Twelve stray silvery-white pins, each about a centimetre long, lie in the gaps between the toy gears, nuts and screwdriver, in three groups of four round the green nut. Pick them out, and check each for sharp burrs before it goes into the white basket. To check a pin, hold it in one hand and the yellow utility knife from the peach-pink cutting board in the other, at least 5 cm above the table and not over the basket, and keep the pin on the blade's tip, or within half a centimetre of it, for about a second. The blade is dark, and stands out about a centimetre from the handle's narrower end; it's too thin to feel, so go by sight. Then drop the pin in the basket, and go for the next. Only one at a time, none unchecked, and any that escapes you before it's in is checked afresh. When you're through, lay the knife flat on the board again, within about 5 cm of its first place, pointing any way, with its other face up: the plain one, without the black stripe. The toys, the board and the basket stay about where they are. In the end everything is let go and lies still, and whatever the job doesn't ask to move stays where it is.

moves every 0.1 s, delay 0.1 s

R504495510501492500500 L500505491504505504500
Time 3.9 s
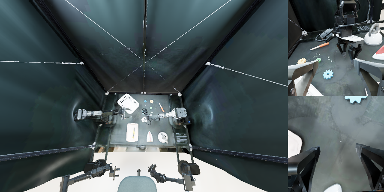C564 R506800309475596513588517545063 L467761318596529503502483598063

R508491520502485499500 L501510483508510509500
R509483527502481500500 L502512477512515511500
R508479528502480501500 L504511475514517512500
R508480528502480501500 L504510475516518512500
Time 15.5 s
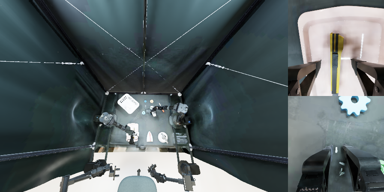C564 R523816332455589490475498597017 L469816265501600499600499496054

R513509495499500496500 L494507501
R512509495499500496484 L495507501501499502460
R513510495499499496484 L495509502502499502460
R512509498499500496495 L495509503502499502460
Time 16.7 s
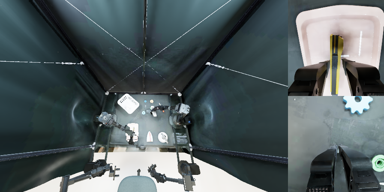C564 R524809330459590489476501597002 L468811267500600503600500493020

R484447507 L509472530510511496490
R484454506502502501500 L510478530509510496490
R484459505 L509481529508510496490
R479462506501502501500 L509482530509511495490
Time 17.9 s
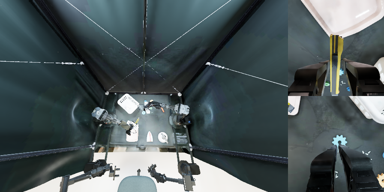C564 R499779332457590493482499598002 L478790297526592531584494446020

R498500501 L505506530509509497490
R499499502 L506507531509509497490
R500498502 L503506523506506499490
R500499502 L502506519505505500490
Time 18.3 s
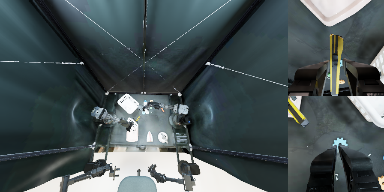C564 R498780332457590493482499598002 L481790305534587536578495437020

R500499502 L501505518505505500490
L501506519505504499490
R500499502 L500506517505504500490
R500499502 L500506515504503500490
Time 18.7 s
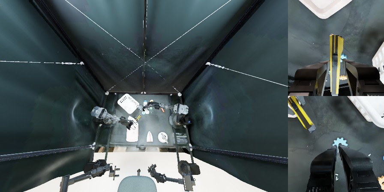C564 R498779332457590493482499598002 L483790309538585537574497432020

L499506514504503500490
L499506514504503500490
L499506514504503501490
L499506511503502501490
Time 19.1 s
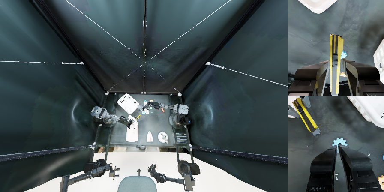C564 R498779332457590493482499598002 L484791312541583538570498429020

L498505509
L497505506
L497505505
L497505505
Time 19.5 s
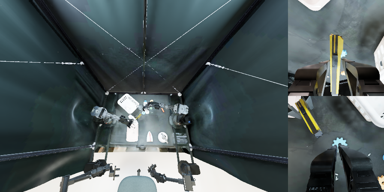C564 R498779332457590493482499598002 L484791314542582539569498428020

L496505506
L496505506
L497506505
L497506505
L497505505
L496506505
L497505505
L497506505
L497505505
R495498494 L497505505
R491497489 L497505506
R490498486 L497505505
R494501488 L497505505
R494501491 L497506505
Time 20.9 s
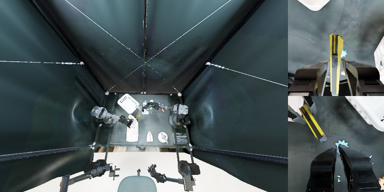C564 R496778329456590493483499599002 L484791314542582539569498428020

R495501492 L497505505
R494500492 L497505505
R494500490 L497505505
R495501491 L497505505
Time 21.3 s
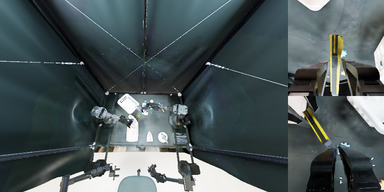C564 R494777327456590493483499599002 L484791314542582539569498428020

R495500490 L497505505
R496501494 L497505505
R498502496 L497505505
R499503498 L498505504
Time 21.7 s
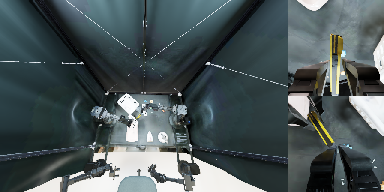C564 R492777325456590493483499599002 L484791314542582539570499428020

R499502498 L499504501
R499502498 L499503500
R500502498 L499503500
R500501498 L499504500
R500502498 L499503500
R499502498 L499503500
R500501498 L499503500
R500502498 L499503500
R500501498 L499504500
R500501498 L499503500
R500502499 L499503500
R500501498 L499503501
R500501498 L499504500
R500501498 L499503500
R500503498 L499503500
R500503499 L499503501
L499503500
L499503500
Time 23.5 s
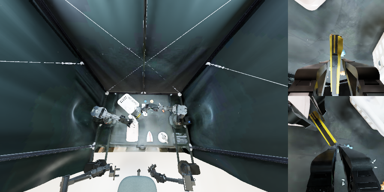C564 R492777325457590493483499599002 L483791315542582540570499428020

L499503500
R504500503 L499503500
R507500506 L499503500
R510500508 L499503500
R509499507 L499503500
R506497505 L500502500
R503496502
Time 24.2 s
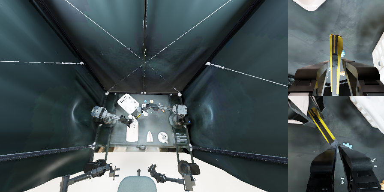C564 R494778326457590493483499598002 L483792315541582540570500428020

R500497501
R497497501
R496497500
R495499500
R494500498
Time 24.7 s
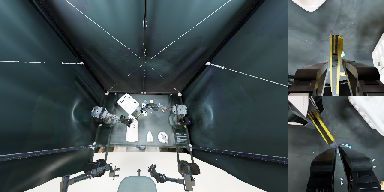C564 R493777326457590493483499598002 L483792315541582540570500428020

R496501498
R498501498
hold
hold
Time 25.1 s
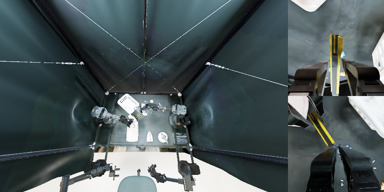C564 R491778325457590493483499598002 L483792315541582540570500428020

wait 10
R500501501
R500503503
R499502502
hold
hold
hold
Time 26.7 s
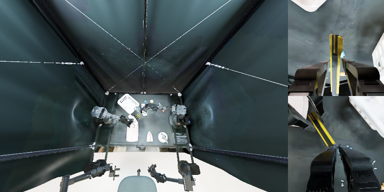C564 R491778325457590493483499598002 L483792315541582540570500428020

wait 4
R489495510500504502500
R479493520500508504500
R481494520500508503500
R477499522501508503500
R471504521500508503500
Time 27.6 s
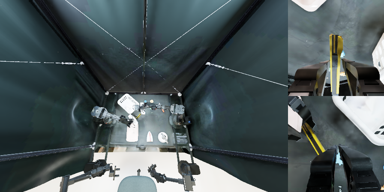C564 R485777330453588496489499599002 L483792315541582540570500428020

R469506520500508503500
R468505523500508504500
R467506524500509504500
R467505525500509504500
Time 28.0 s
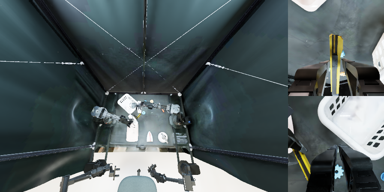C564 R474779337450586500498499600002 L483792315541582540570500428020

R468506525501508504500
R467505525501508504500
R469506523501507504500
R471510523501506503500
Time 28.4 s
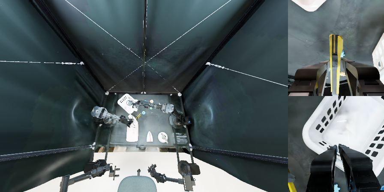C564 R461782345446584505508499600002 L483792315541582540570500428020

R473515523500505502500
R475515521500504502500
R486508515500503501516
R495500507500502501516
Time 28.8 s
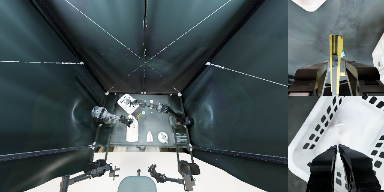C564 R452789351445583508512499599003 L483792315541582540570500428020

R499494504500501501511
R500494502
R500494502
R501494502
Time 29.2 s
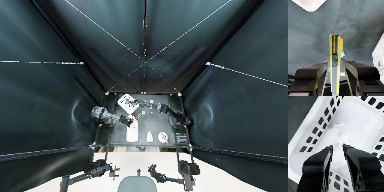C564 R451790352445583508513499599016 L483792315541582540570500428020

R501494502
R520479503501499499500
R538464503501496497500
R546459505501496498500
R546466505500497498500
